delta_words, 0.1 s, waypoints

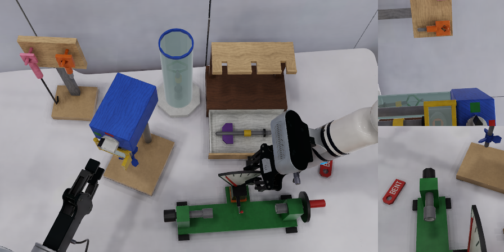R 126 786 232, -54 84 -4, -7 0 100, 21. L -160 659 199, 38 0 93, 0 -100 0, 30. Camera 914, 0 92 39, 100 0 0

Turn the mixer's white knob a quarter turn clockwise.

R right 10 up 16 away 2 tipaway 0 open 1 L right 11 up 1 away 21 tipaway 0 close 1
